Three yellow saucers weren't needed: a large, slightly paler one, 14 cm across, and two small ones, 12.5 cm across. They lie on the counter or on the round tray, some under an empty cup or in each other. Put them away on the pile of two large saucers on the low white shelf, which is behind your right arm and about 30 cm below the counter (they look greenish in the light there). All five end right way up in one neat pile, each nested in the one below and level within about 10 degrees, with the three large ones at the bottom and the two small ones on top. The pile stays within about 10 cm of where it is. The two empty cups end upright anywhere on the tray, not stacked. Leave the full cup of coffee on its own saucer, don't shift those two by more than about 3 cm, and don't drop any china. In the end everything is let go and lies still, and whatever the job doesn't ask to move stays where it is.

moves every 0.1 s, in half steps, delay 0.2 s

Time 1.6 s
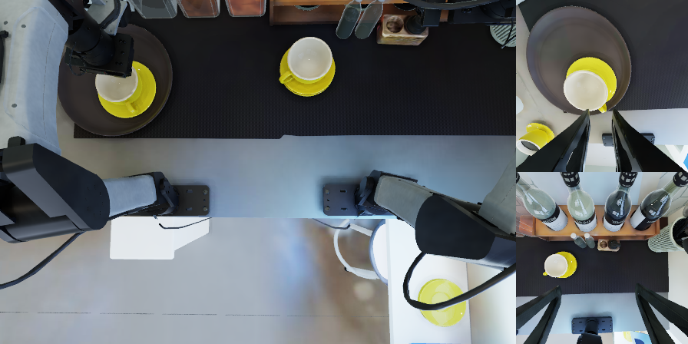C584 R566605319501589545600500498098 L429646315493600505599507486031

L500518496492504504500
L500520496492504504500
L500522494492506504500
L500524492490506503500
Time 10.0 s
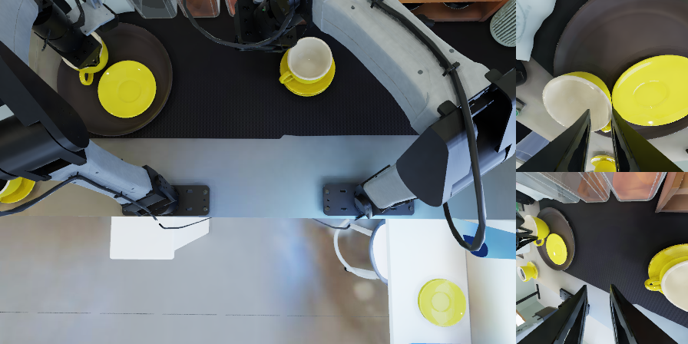C584 R488637324454588510588545514031 L403660330489599506576512436029

R404526499491498522500 L475432451495484490500
R404522501491498522500 L469436440495482490500
R402518501493496524500 L467438440495482490500
R402518501493496524500 L477450447496486492500
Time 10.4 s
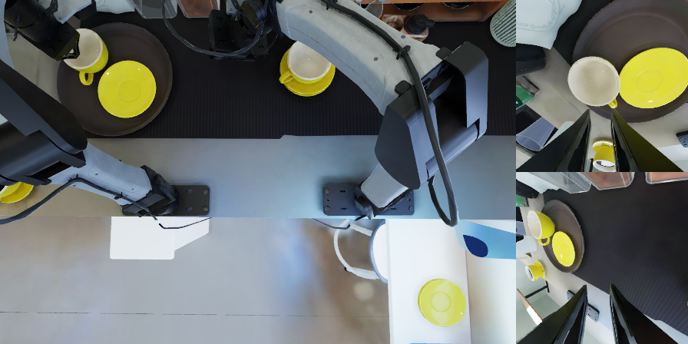C584 R475644323448585505585551512031 L398649328488599506580513441029

R400516502493496524500 L484458455496488492500
R398514504493496526500 L498476468496494492500
R398514504493496526500 L505488480498498492500
R404518501493496526500 L511498487498502492500
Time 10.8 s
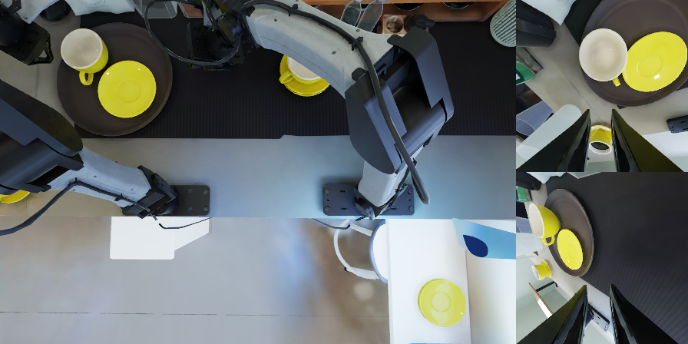C584 R464650322443582500581557511031 L392641322488599504585512449029

R414516501495496524500 L511498491498502492500
R434506502497498520500 L508498492500502494500
R444502503497498518500 L508498494500502494500
R450500503497498518500 L506498496
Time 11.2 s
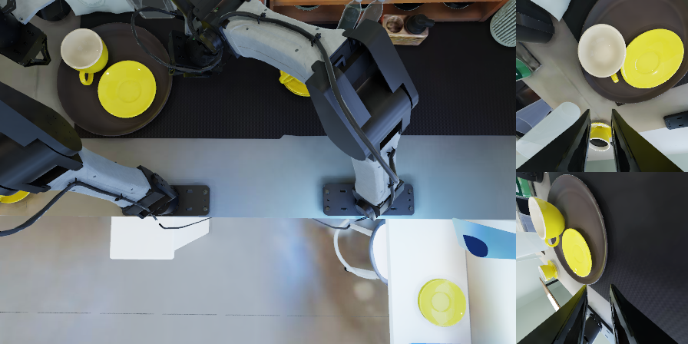C584 R450657321436576495576564509031 L392640320489599502586510450029

R452502503497496516500 L504498498
R456504500497496514500
R460502500497496512500
R468494498499496510500
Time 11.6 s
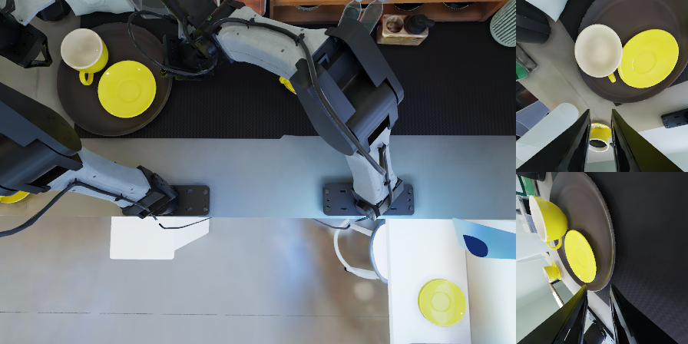C584 R446660322432573494573568508031 L392640320492600502586508449029

R470494500499496510500
R472496500497496510500
R470500498497496510500
R470504496497496510500
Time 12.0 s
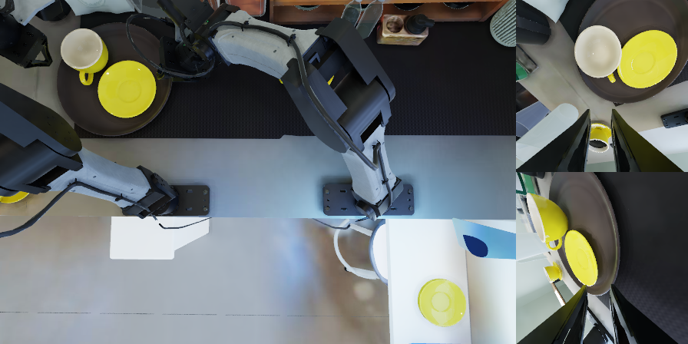C584 R443662322430572493571570508031 L393640320492600503586508449029

R474498497498496508500
R478494497500496508500
R482492499500496506500
R482490499500496506500
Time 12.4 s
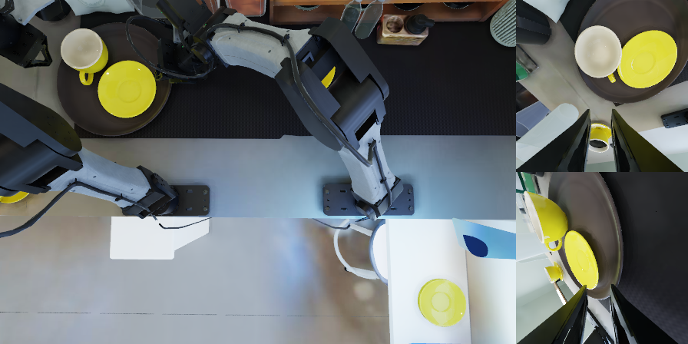C584 R441664322429570492570571507031 L393639320492600503586508449029

R484492499500496506500
R484492497500496506500
R488494497
R490496497
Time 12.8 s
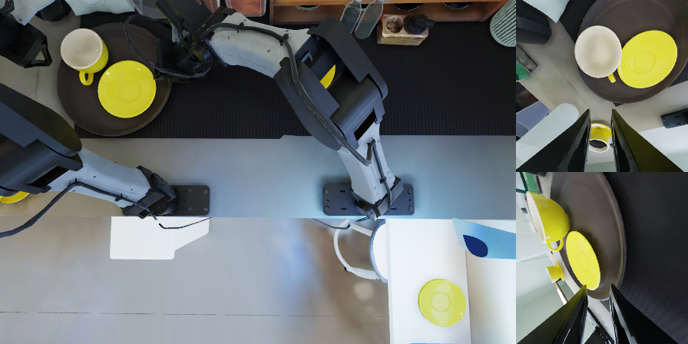C584 R440663322428569491569572508031 L393639320492600503586508449029

R494496500
hold
hold
hold
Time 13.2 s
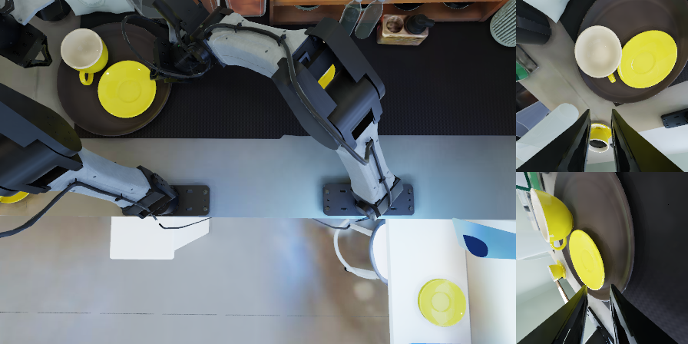C584 R439663321427568490568573509031 L393639320492600503586508449029

hold
R498506500
R492514498
R484526495
R478536493
R480532495
R484524501
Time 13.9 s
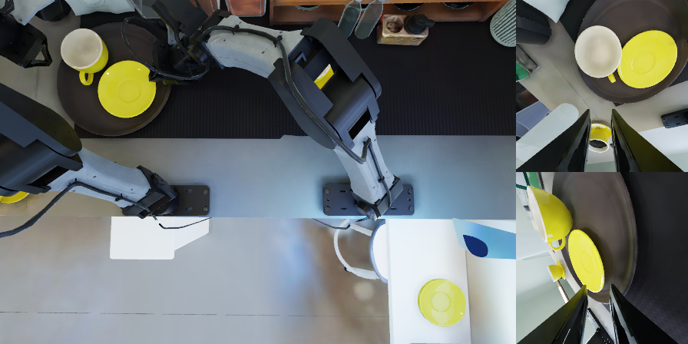C584 R438665321427568490567574508031 L393639320492600503586508449029

R486510507
R483504509
R478506505
R472508500
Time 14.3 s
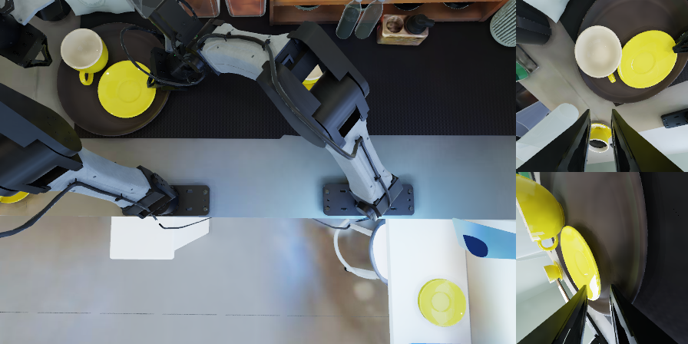C584 R435669320427568488567574508031 L393639320492600503586508449029

R474510501
R476512503
R488510505502504496500
R494506506
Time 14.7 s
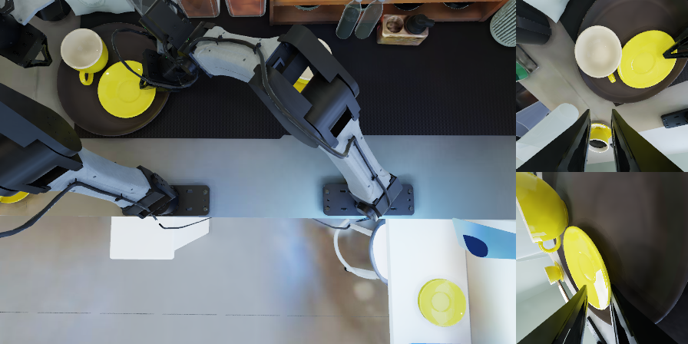C584 R430669319427567489567574509031 L393639320492600503586508449029

R502500504502504498469
R506498504502504498469
R510494505502504498489
R528514502499506486494
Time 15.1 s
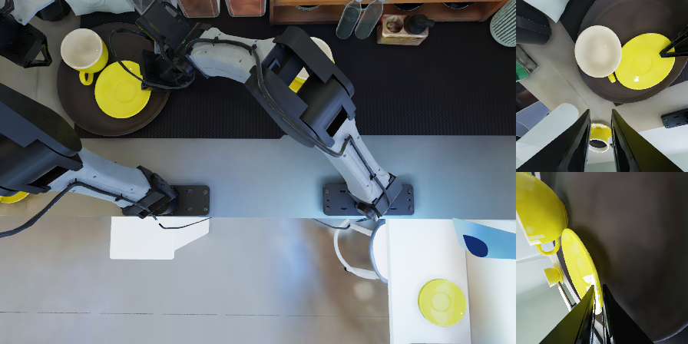C584 R428668319425565489565576509009 L393639320492600503586508449029

R544520502497508480500
R554510501495508478500
R552486499495508478500
R552466499497506480497
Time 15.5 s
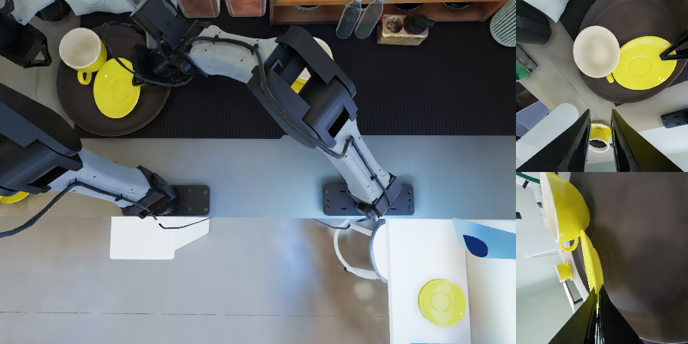C584 R425664320421561489559580512004 L392639320492600503586508449029

R546446501499506484497
R538426504501504488497
R534406504504504494497
R532388502506502498497
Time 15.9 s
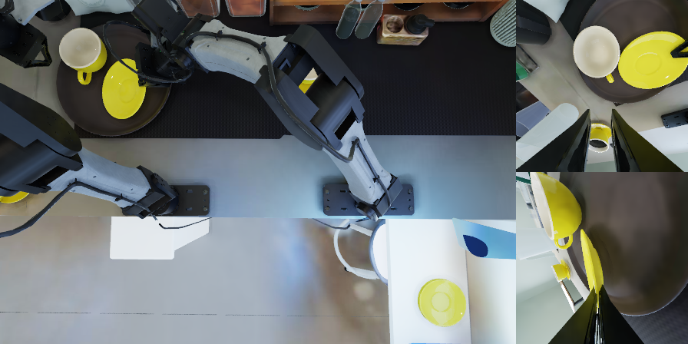C584 R430662319427567488567574507004 L392639320492600503586508449029

R528386502510500505497
R522388503512500509497
R516410505512500509497
R512432507512500509497
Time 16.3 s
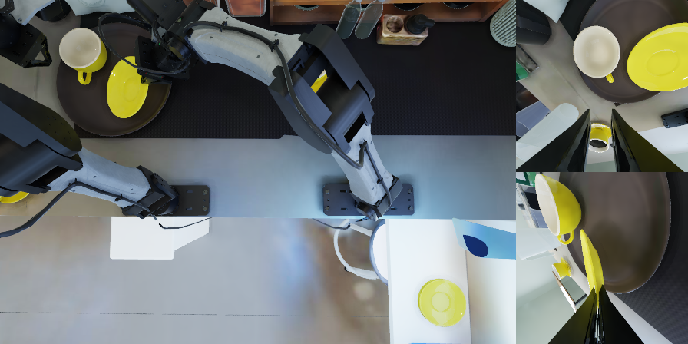C584 R434655318430570487571571504004 L392639320492600503586508449029

R508444508512498509497
R505446510512498509497
R505444510512498509497
R503444512511500511497
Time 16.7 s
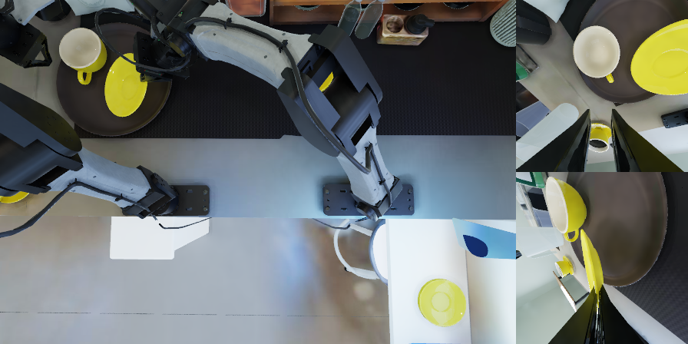C584 R435652317431571487571570504004 L392639320492600503586508449029

R501444512511500511497
R499454510510500509497
R498474506506500506497
R498498502
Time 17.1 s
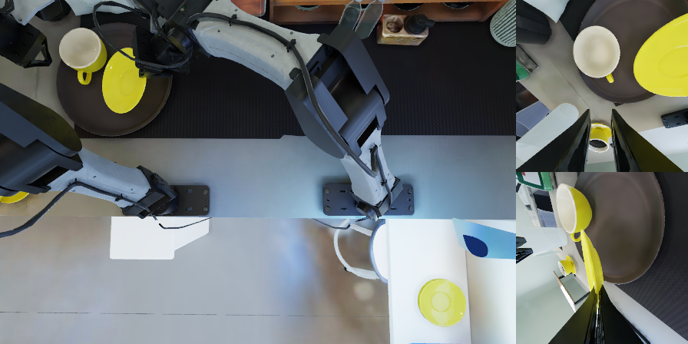C584 R436647318429569489569572507004 L392639320492600503586508449029

R498512500
R500514500
R500514500
R500514500
R500514498
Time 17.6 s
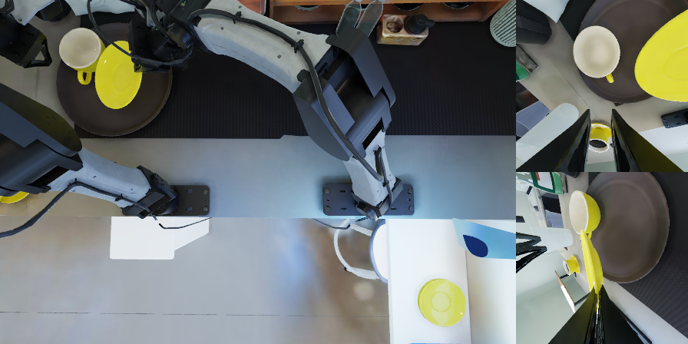C584 R435643318427568490567574508003 L392639320492600503586508449029

R502514498
R502514498
R502512498
R500510498
